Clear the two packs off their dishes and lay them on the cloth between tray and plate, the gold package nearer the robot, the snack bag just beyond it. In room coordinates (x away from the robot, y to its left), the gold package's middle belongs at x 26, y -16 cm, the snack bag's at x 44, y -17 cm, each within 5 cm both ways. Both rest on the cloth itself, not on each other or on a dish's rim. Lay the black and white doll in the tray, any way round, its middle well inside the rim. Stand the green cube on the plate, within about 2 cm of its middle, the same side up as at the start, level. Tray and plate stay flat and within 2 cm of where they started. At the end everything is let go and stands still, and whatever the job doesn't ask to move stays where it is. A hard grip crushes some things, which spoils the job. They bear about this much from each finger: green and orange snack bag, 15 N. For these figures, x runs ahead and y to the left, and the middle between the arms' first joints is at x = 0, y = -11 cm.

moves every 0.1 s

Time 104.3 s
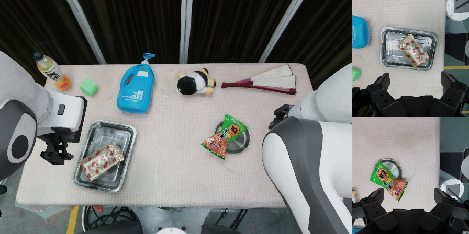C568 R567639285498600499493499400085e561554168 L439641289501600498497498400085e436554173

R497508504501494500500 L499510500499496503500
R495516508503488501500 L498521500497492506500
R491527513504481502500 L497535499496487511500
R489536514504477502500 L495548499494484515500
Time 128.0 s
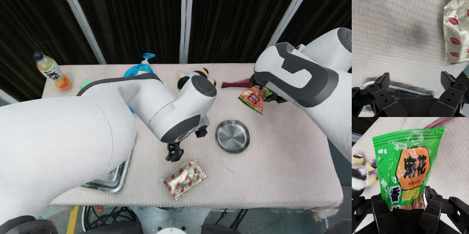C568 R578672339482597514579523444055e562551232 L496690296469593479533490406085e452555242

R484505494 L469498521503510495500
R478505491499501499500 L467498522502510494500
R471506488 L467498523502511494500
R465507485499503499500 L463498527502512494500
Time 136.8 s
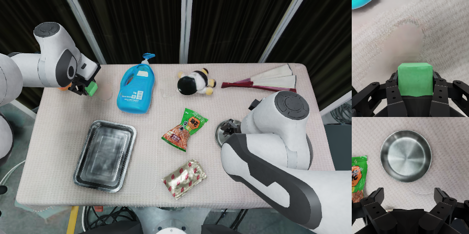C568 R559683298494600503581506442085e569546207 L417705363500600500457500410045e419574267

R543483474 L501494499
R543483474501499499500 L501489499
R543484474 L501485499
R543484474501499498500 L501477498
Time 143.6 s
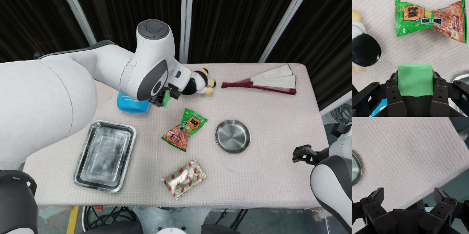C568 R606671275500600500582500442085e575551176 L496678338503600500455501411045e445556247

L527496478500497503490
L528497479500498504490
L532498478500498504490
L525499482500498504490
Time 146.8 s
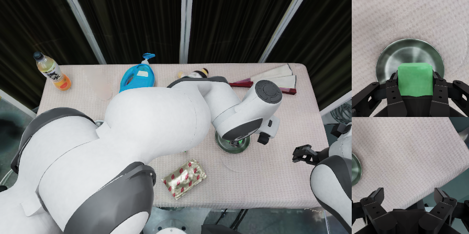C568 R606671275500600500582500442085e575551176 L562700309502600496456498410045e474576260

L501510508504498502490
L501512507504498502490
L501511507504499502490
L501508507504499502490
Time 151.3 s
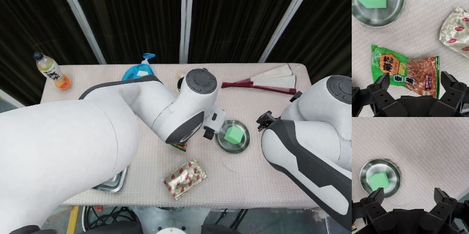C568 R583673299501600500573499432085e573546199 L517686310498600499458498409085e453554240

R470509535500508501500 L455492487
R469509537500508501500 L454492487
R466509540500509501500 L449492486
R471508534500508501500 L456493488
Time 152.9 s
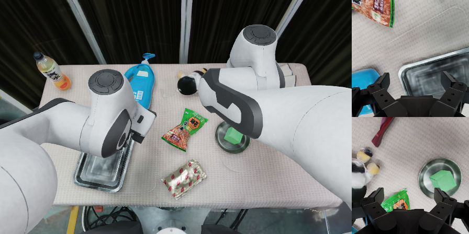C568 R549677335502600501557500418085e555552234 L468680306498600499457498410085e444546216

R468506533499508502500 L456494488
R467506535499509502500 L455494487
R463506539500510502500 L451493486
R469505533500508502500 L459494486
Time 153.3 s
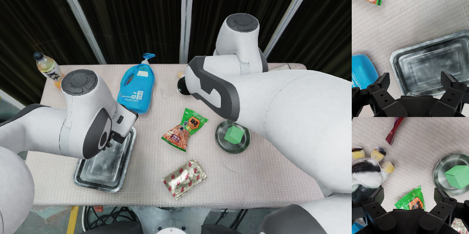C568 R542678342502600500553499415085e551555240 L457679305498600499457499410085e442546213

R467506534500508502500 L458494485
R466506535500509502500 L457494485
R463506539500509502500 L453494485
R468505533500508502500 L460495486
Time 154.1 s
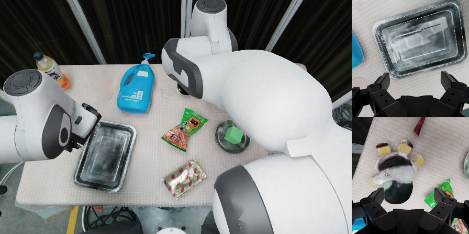C568 R526682359502600500544499410085e542566253 L431676303500600500458500409085e439546208

R480512520500505502500 L458495485
R485514514500504502500 L457495485
R488516510500504502500 L453494484
R489512508500504502500 L461495486
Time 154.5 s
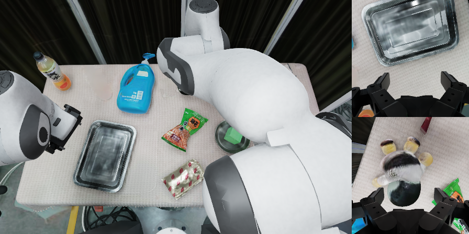C568 R524686362503600499544498410085e540570257 L419675302500600500458500409085e438546207

R490507507501504503500 L460494487
R490502507501504503500 L459493488
R491499507502503503500 L454492489
R491498506502503503500 L462493490
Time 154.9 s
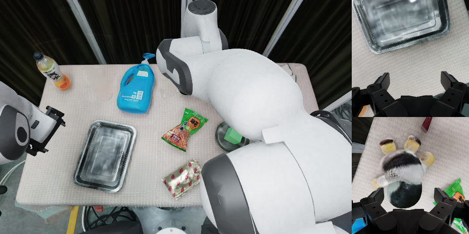C568 R523687363503600499543498410085e540572258 L407674300500600500458500409085e436546206

R492498506502503503500 L464494491
R493499505501503502500 L468496491
R495500504 L470497492
R497501502 L472498493
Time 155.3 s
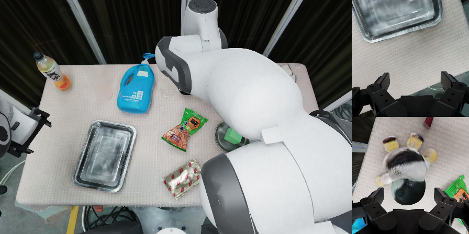C568 R521687364500600499541499409085e539572258 L398672299500600501458501409085e435546206

R499502501 L475500494
L482502495
L485503495
L487504495
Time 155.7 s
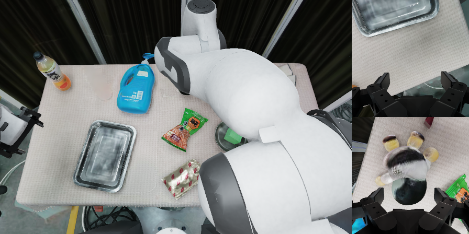C568 R521687364500600499541499409085e539572258 L393670298500600501458501409085e435546205

L486505495
L485505496
L484505496
L484506496
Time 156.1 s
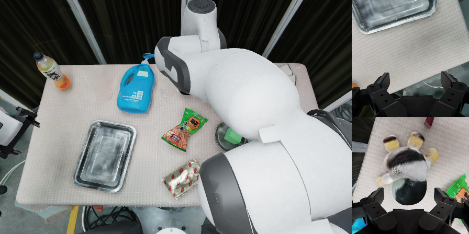C568 R521687364500600499541499409085e539572258 L391670298500600502458501409085e434546205

L487506496
L491507497
L493507497
L494507497
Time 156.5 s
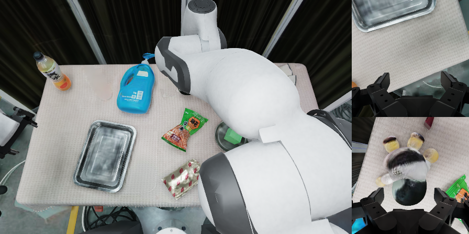C568 R521687364500600500541499409085e539572258 L389670298500600502458501409085e434546206

L495507497
L495507497
L495506497
L496504498
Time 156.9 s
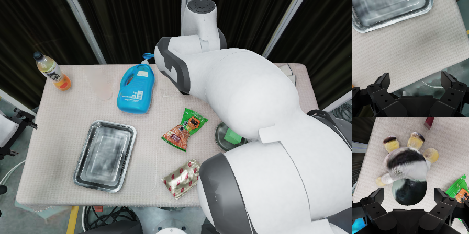C568 R521687364501600500541499409085e539572258 L388671297500600500457500410085e434546207

L498502500
hold
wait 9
R501510500
R501520500500498500500
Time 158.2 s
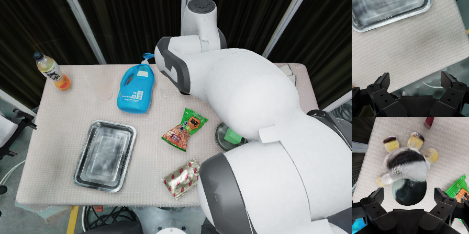C568 R521687364501600500541499409085e539572258 L387671297500600500456500410085e433546208

R501532500
R500541501
R500539501
R499533501
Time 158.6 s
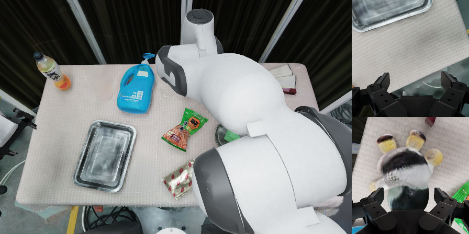C568 R522697364502600499541498409085e537576261 L388671297500600500456500410085e433546208

R498525501
R497519501
R496511502501498503500
R496507502501498503500
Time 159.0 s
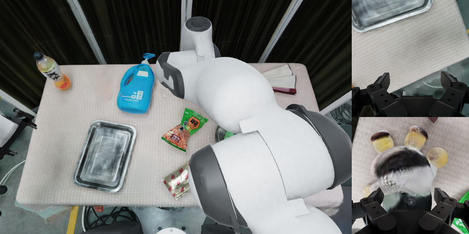C568 R522702364502600499541499409085e536579263 L388671297500600500456500410085e433546208

R497504502501498502500
R498503501
R498503501500498502460
R498503501500498502460
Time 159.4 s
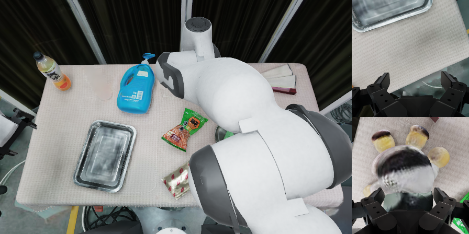C568 R522702364502600500541499409076e537579263 L388671297500600500456500410085e433546208

R498503501500499502460
R499502501500499502460
R500502500500500501460
R500503500500500501460
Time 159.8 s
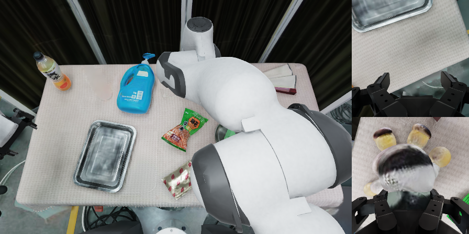C568 R522702364500600500542500409058e537579264 L388671297500600500456500410085e433546208

R500502500500500500460
R500502500
R500495500
R500488500
R500476500
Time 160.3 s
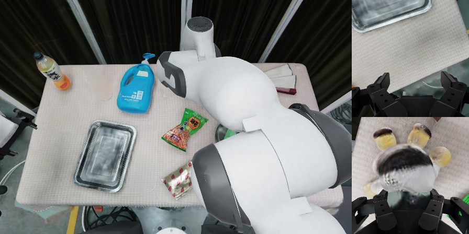C568 R522702364500600500542500409058e538578263 L388671297500600500456500410085e433546208

R500464499
R500457499
R501455497
R503464496
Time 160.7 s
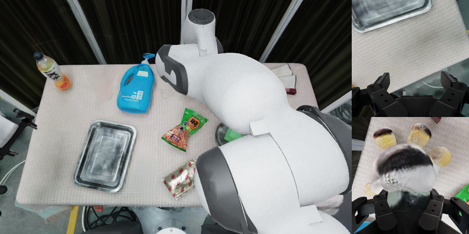C568 R520696365498600501542502409058e538576262 L388671297500600500456501410085e433546207

R505475496
R507485495498500497490
R507490495498500497490
R507491495499500497490
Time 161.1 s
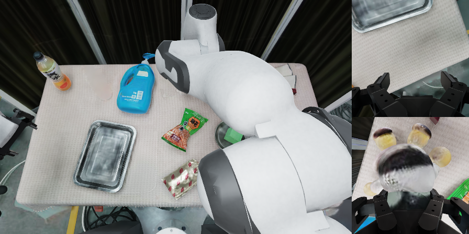C568 R520692365498600501542502409058e539574260 L388671297500600500456501410085e433546207

R507491496499500497490
R506491497499500497490
R505492497
R502493498
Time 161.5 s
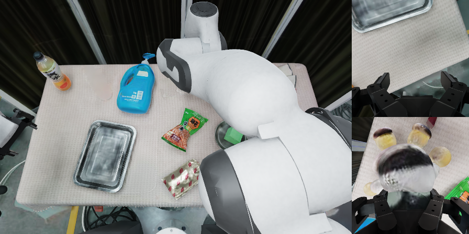C568 R522690364499600499542500409058e539573260 L388671297500600500456501410085e433546207

R500496499
hold
R499502499
R500503499
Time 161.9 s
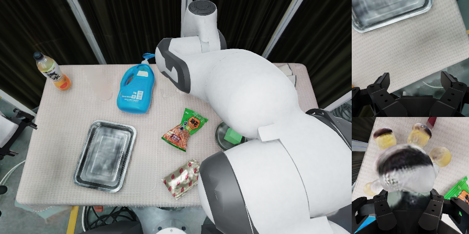C568 R521689364500600500542500409058e539573259 L388671297500600500456501410085e433546207

R501503499
R501503499
R501503500
R500502500
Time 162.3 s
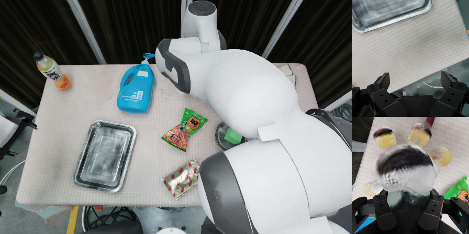C568 R522689364500600499542499409058e539573259 L388671297500600500456501410085e433546207

hold
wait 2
R492497493501496500490
R484493485501492500490
R475488475501488500490
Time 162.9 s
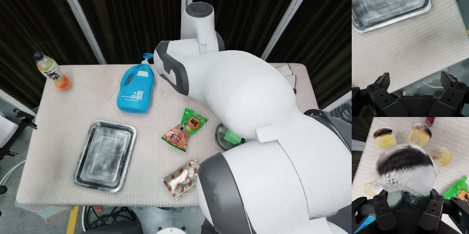C568 R520689362502600499544499410058e538572258 L388671297500600500456501410085e433546207

R468483467500484501490
R466479462500482502490
R466478460500481503490
R468479460500481503490
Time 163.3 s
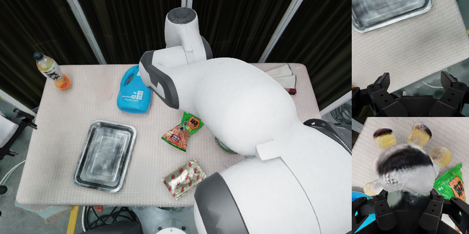C568 R510686354502600499555498416058e537568253 L388671297500600500456501410085e433546208

R469481460500481502490
R478485469501485502490
R477487469501485502490
R476489468501483502490
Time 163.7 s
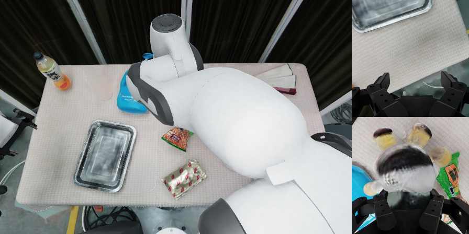C568 R502682345502600499566498425058e537563247 L388671297500600500456501410085e433546208

R472489465500482502490
R477490471500485502490
R475490470500485502490
R474491469501483502490
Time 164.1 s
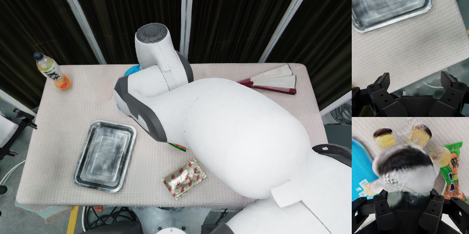C568 R494680336502600499576498434058e537560242 L388671297500600500456501410085e433546208

R471491466501482502490
R477492472501485502490
R476493470501485502490
R475494470500484502490
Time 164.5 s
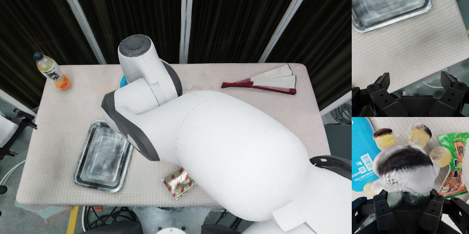C568 R484679326502600499584498447058e537558238 L388671297500600500456501410085e433546208

R472495466500482502490
R477495473500485502490
R476496472501484502490
R475497471501484501490
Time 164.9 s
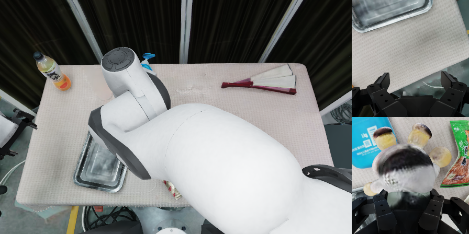C568 R476680317502600499591498458058e536557235 L388671297500600500456501410085e433546208

R471498467501482501490
R477497473501485502490
R475498472500485502490
R475499472500484502490
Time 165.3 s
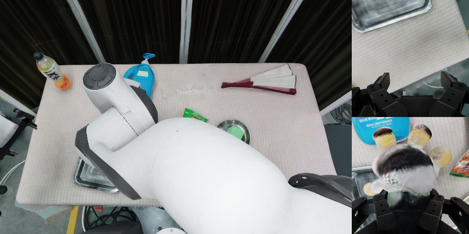C568 R469681309502600500595498469058e534557233 L388671297500600500456501410085e433546208

R472500469500482502490
R477499475501485502490
R476500473501485502490
R475502473500484501490
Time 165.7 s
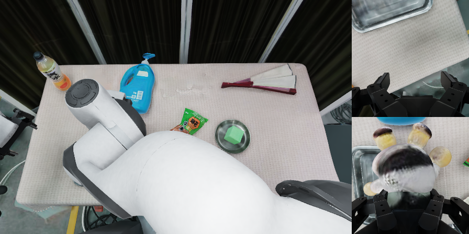C568 R460682300501600500599499484058e532557231 L388671297500600500456501410085e433546208

R472504470500482501490
R476503476500485501490
R475509476500486502490
R474516477500486502490
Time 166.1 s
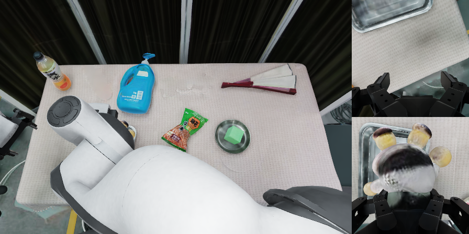C568 R453683291501600500600499497058e530557229 L388671297500600500456501410085e433546208

R474519479500487502490
R478528484500490501490
R483531490500493501490
R487532496499495501490
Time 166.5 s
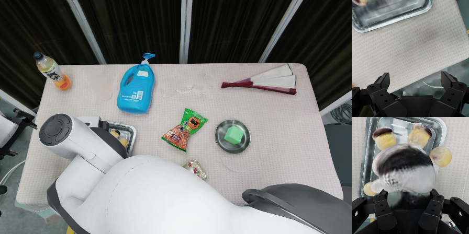C568 R447689285501600500600499505058e527559230 L388671297500600500456501410085e433546208

R491525500499497501490
R493521502
R493517504
R492514504
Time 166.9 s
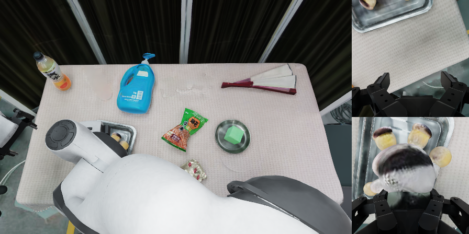C568 R447696284501600500600499505058e524561232 L388671297500600500456501410085e433546208

R492511504
R493511505
R493511505
R493512505
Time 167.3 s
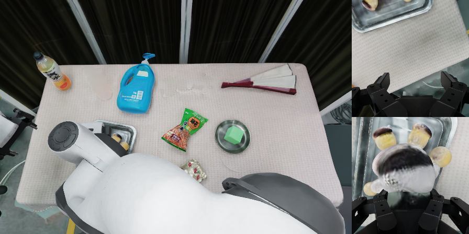C568 R447698284501600500600499506058e523562233 L388671297500600500456501410085e433546208

R493513505
R493511505
R493508505
R493506505
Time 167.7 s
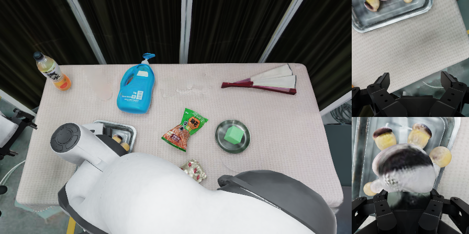C568 R447700284501600500600499506058e522563234 L388671297500600500456501410085e433546208

R493504506
R493503505
R494502505
R496501504
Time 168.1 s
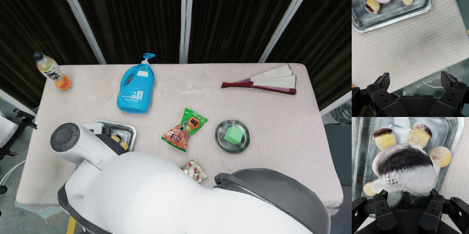C568 R446701285500600500600500506058e521564234 L388671297500600500456501410085e433546208

R498501502
hold
hold
hold
